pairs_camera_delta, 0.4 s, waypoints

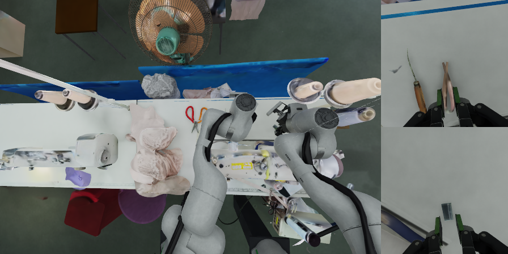R 473 2 821, 14 9 99, 67 -74 -3, 27. L 246 -35 865, 16 15 98, 99 -2 -16, 20. Camera 902, -10 -5 -99

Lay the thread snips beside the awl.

R: position x=+0 y=+0 z=+0 rotation rx=+0.0 ry=+0.1 rz=+0.0 grip=+1 | L: position x=+2 y=+0 z=+5 rotation rx=+0.1 ry=-0.4 rz=+0.5 grip=+13
